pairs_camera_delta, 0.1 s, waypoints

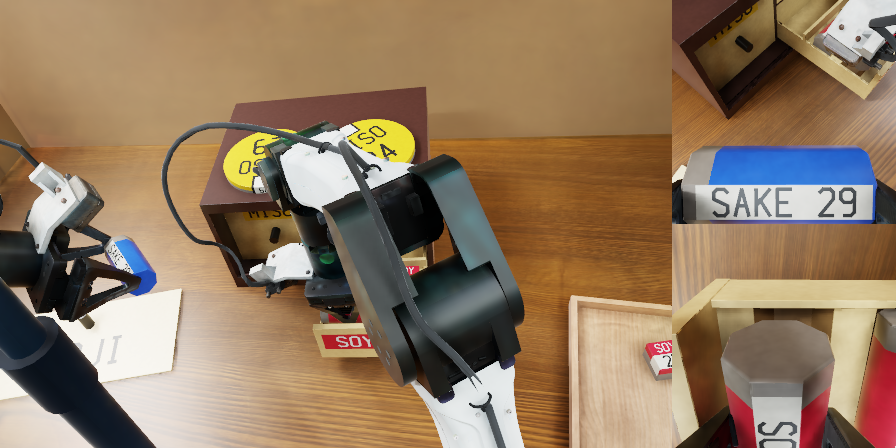R 18 105 751, 21 69 70, 9 -72 68, 34. L -249 45 659, 70 8 71, 58 50 -64, 75. Camera 700, -16 -69 -71

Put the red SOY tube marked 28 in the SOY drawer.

R: position x=+1 y=+1 z=+7 rotation rx=+0.3 ry=+0.2 rz=+0.3 grip=-34 | L: position x=+1 y=+1 z=-1 rotation rx=-0.1 ry=-0.4 rz=+0.0 grip=-40
